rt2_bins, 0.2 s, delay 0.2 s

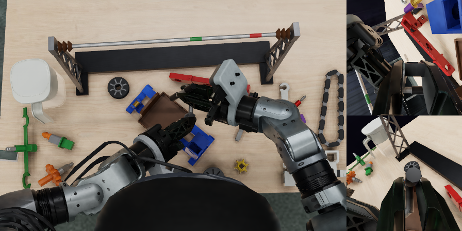R 276 1 146, 33 88 -34, 81 -45 -37, 10. L 226 -4 127, 58 -67 -47, -10 51 -85, 18. Camera 109 20 821, 18 0 -98, 2 -100 0

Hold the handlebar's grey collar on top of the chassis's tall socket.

0 128 128 128 128 128 128 255 128 128 128 128 128 128 255
